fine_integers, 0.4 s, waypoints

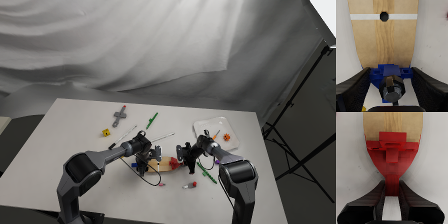R 328 -107 23, -6 36 -93, 99 16 0, 18. L 288 95 45, -1 3 -100, -99 -14 1, 61. Camera -70 -37 919, 64 3 -77, 9 -100 3
32797,-10710,2332,-18382,-21579,-3481,1797,28774,9528,4515,-23559,20501,501,6074

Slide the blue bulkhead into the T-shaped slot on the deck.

32796,-10710,2339,-18370,-21571,-3473,305,29150,9440,4843,-23607,20427,214,6003
